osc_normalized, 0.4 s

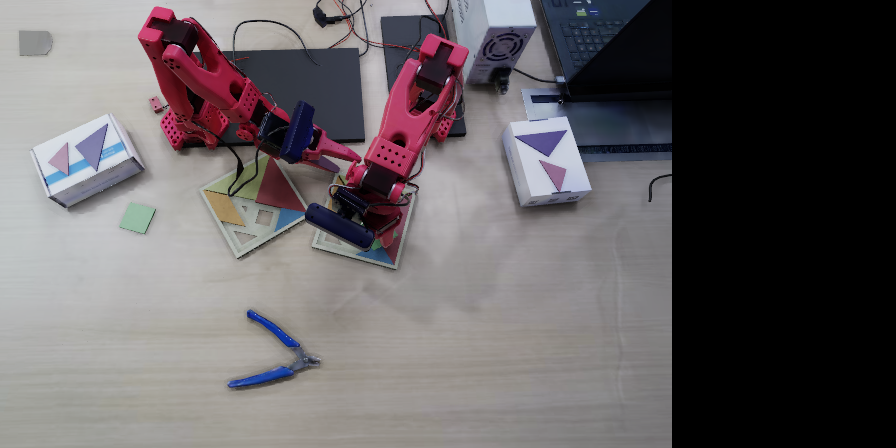R 76 46 28, 25 76 -60, -21 -57 -80, 56. L 184 91 45, -6 5 -100, -86 -51 3, 39. Camera 388 24 622, -34 2 -94, 4 100 1

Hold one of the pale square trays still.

[0.005, 0.015, 0.012, 0.000, 0.000, 0.000, 0.01, -0.030, -0.102, -0.061, 0.002, -0.002, -0.080, 0.40]
